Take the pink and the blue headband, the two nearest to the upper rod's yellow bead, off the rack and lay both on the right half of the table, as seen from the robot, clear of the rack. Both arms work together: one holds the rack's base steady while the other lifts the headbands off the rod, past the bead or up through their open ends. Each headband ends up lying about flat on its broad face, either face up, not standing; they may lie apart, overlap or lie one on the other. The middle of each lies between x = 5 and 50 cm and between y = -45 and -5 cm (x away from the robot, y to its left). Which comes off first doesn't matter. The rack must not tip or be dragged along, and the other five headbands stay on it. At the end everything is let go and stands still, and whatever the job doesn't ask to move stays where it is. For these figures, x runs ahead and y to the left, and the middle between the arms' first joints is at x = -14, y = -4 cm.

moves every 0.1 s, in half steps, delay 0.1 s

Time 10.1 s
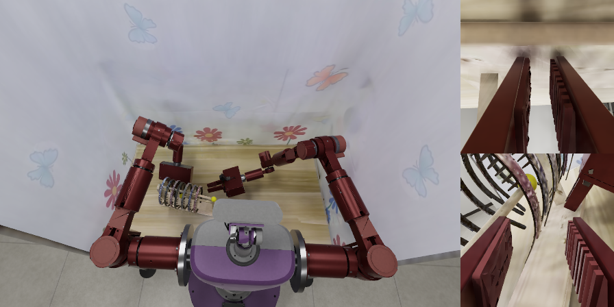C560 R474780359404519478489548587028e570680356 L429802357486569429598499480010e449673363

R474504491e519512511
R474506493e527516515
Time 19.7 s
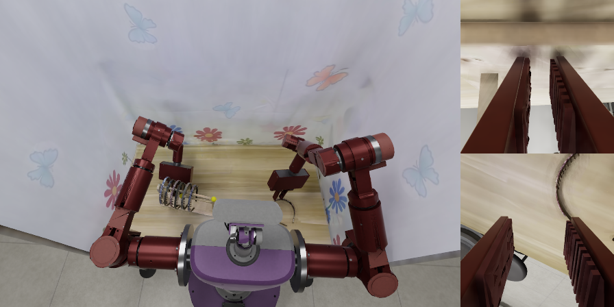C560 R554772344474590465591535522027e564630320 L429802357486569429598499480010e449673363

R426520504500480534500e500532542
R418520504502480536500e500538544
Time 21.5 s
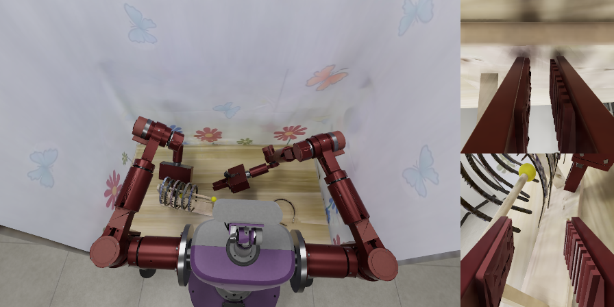C560 R481778360407526474494558581027e564673352 L429802357486569429598499480010e449673363

R488500507504502508500e500514504
R494500502e500506502
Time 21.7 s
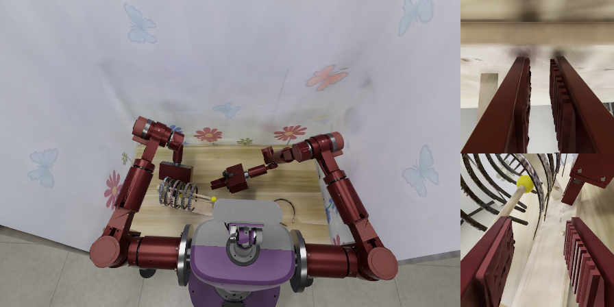C560 R478777362405522477492554584027e564675352 L429802357486569429598499480010e449673363

hold
hold
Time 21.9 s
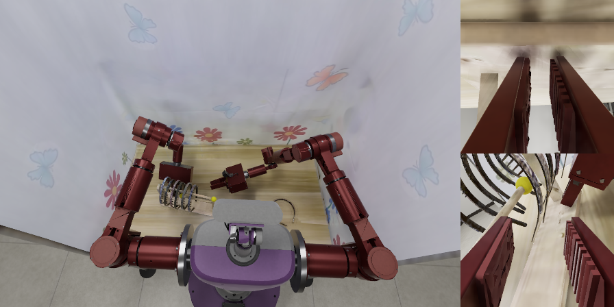C560 R478778362405521477492554584027e564676353 L429802357486569429598499480010e449673363

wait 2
R490502497
R478506495
R472506493502502500500e519506511
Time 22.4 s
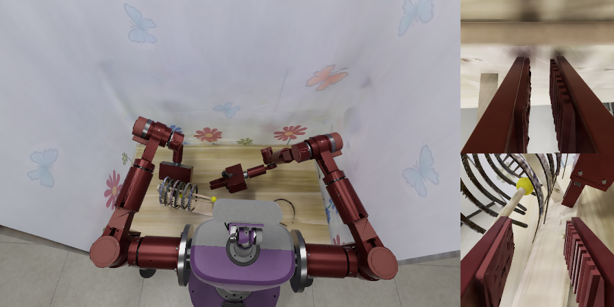C560 R476778362405521477491554584027e564676353 L429802357486569429598499480010e449673363

R472506493e531506516
R474500495
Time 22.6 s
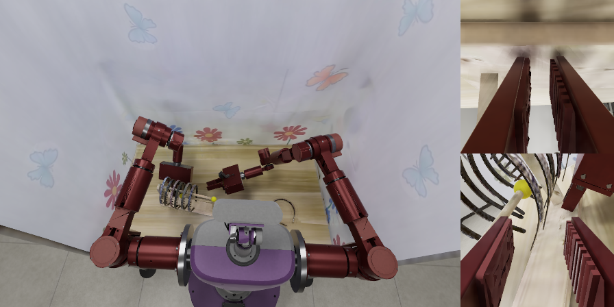C560 R473778361405521478492553585027e565677354 L429802357486569429598499480010e449673363

R476504495
R476506495502500500500e519512511
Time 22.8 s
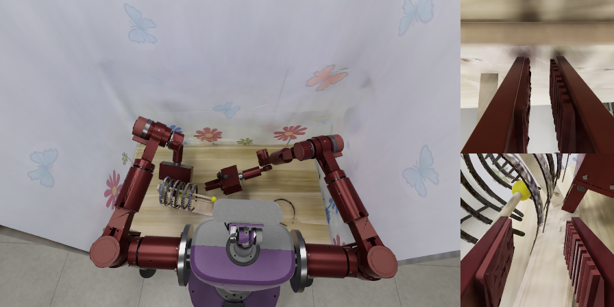C560 R471779360405521478492553585027e567678355 L429802357486569429598499480010e449673363

R474506493e529514516
R478506497502502500500
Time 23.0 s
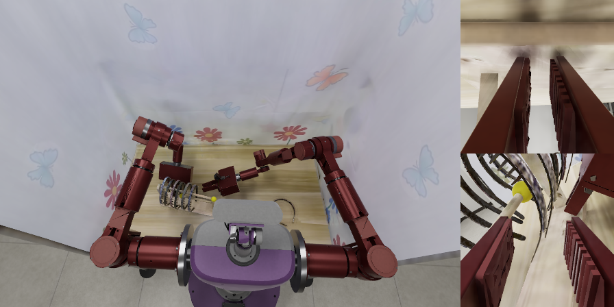C560 R467779359405521478492552585027e568679355 L429802357486569429598499480010e449673363

R478504495
R476506493e515516509
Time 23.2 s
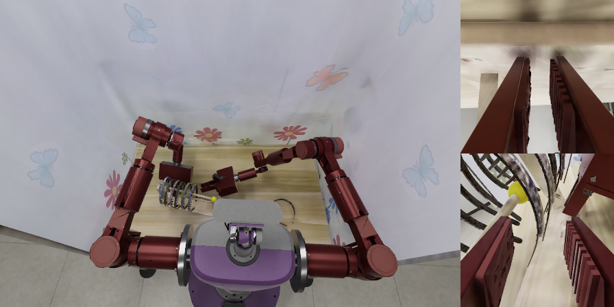C560 R465780359405522479493551585027e569681356 L429802357486569429598499480010e449673363

R484504495e529518514
R486500497
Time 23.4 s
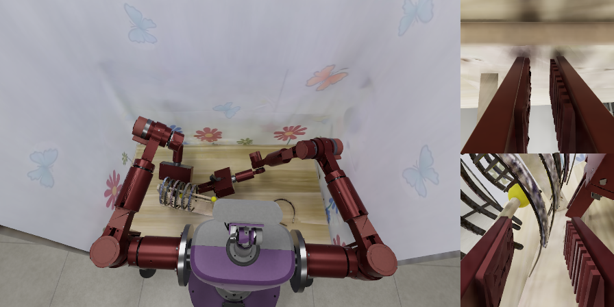C560 R462780358405522479492552585027e570682357 L429802357486569429598499480010e449673363

R486504497
R486502499
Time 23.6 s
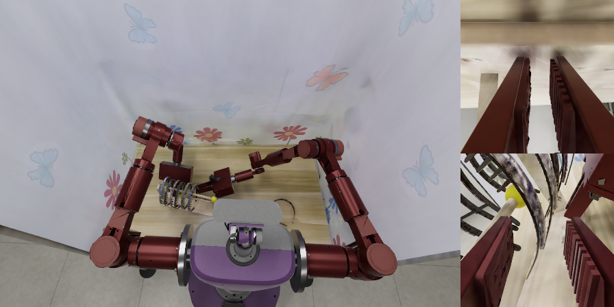C560 R462781358405522479493551585027e571683358 L429802357486569429598499480010e449673363

R488502499e525516513
R494502498500500500474e529516512
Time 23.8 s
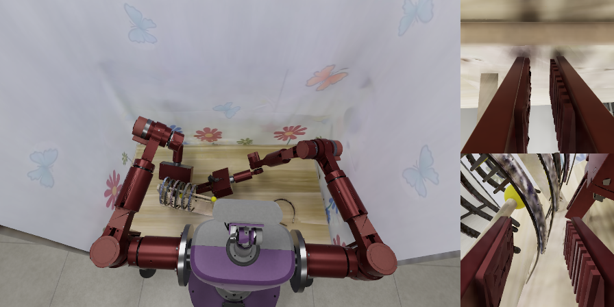C560 R460781358405522479492551586027e572684358 L429802357486569429598499480010e449673363

R500502502500500500474
R502500500500500500494
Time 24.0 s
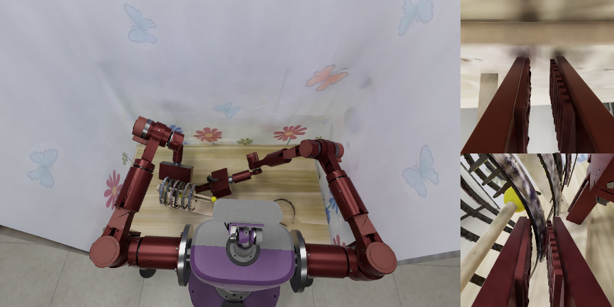C560 R459781358405522479492551586006e574686359 L429802357486569429598499480010e449673363

hold
hold
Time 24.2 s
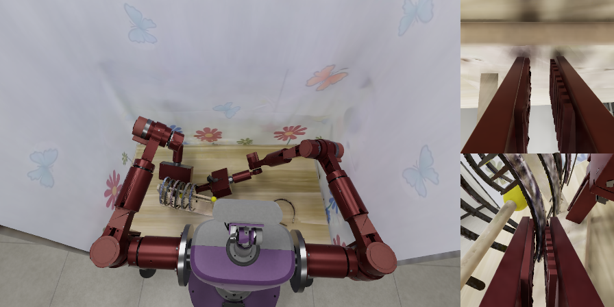C560 R459781358405522479492551586004e574686359 L429802357486569429598499480010e449673363

hold
R509480512
R519458521
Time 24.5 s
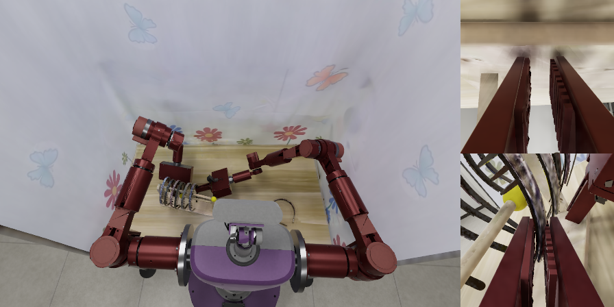C560 R460781358405522479493551586004e574685359 L429802357486569429598499480010e449673363

R521428519
R519404513e542422492
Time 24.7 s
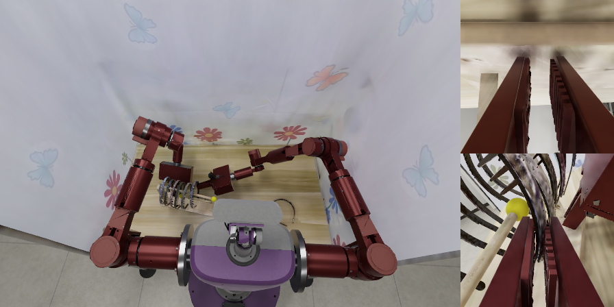C560 R462776361405522479493551586004e576680359 L429802357486569429598499480010e449673363

R510438505e534452496
R504486504
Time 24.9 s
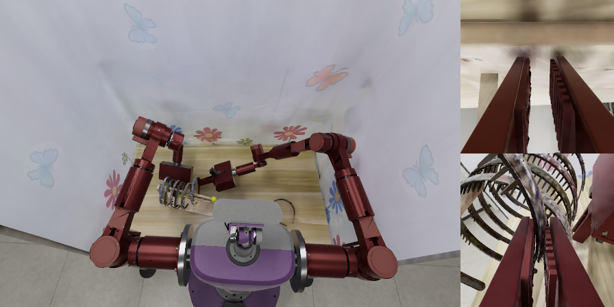C560 R463768361405522479493551586004e579674358 L429802357486569429598499480010e449673363

hold
hold
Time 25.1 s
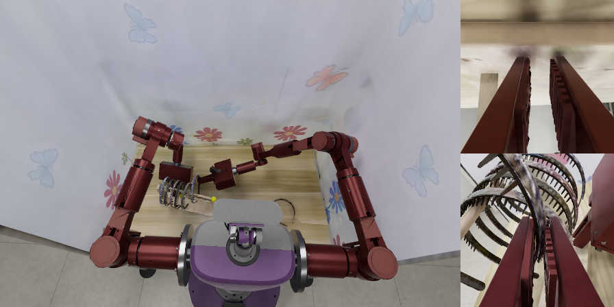C560 R463765362405521479492551586004e581672358 L429802357486569429598499480010e449673363

hold
R502488498e498486494
R510456491498498500497e491452480
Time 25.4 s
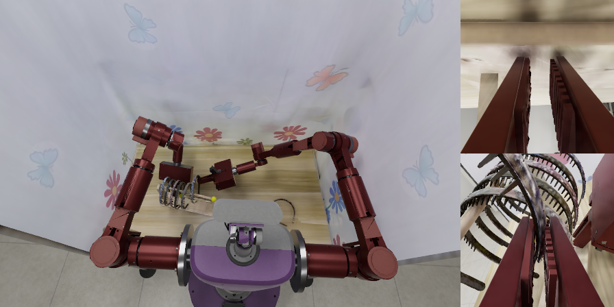C560 R464765361405522479493551586004e581671358 L429802357486569429598499480010e449673363

R519422483498496500497e482412461
R529396478e477386439
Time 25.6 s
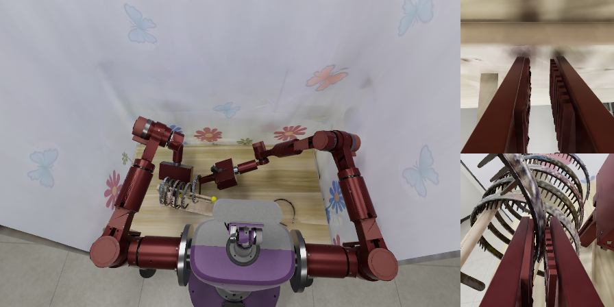C560 R465759360405522478492552585004e580665355 L429802357486569429598499480010e449673363

R537388478e474376419
R539390480e471384409
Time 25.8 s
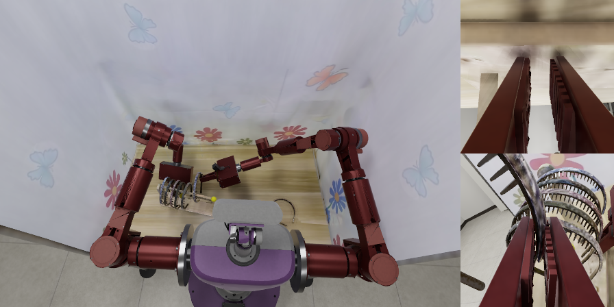C560 R468748357405521477491552585004e577653348 L429802357486569429598499480010e449673363

R539398482502502498497e473396407
R531420488e480424421
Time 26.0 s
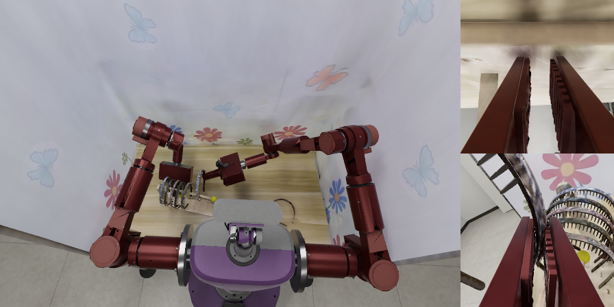C560 R473736355405521477491552585004e574642339 L429802357486569429598499480010e449673363

R520450493502502500497e487456449
R508482498e495484480
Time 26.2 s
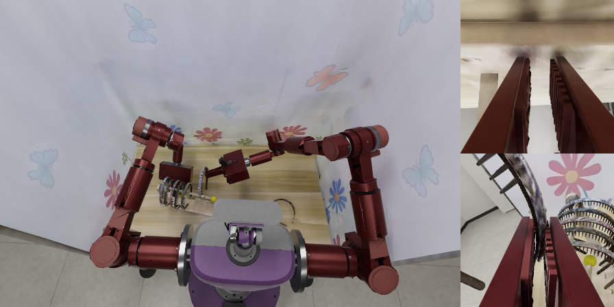C560 R475730354405522478492552585004e572635332 L429802357486569429598499480010e449673363

hold
hold
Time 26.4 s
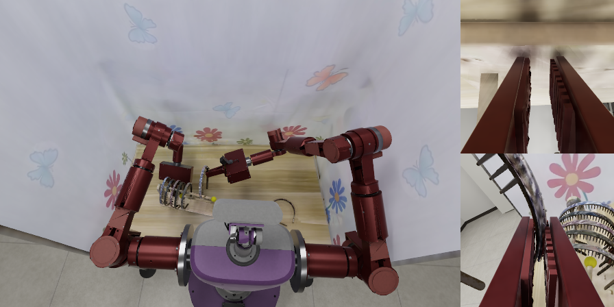C560 R476727354405522479492551586004e572633330 L429802357486569429598499480010e449673363

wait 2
R504506502500500498497e500500500
R514520505496502492497e498504502
R529540510487502487497e498508508
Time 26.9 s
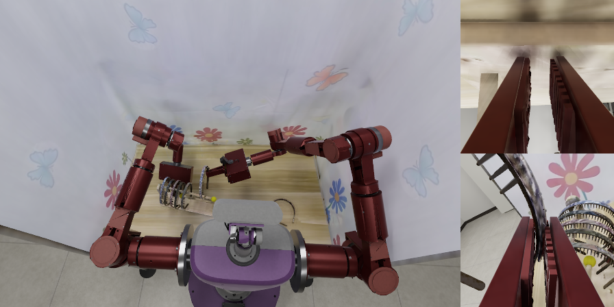C560 R477728354405523479493552585004e572633330 L429802357486569429598499480010e449673363

R545560514483502479497e497516514
R561578519478502471497e495518514
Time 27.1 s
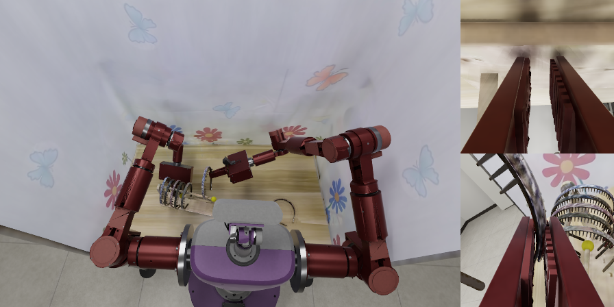C560 R481734355406527478497558582004e571634331 L429802357486569429598499480010e449673363

R573588522476504465497e493522518
R591602523472506459497e493526520
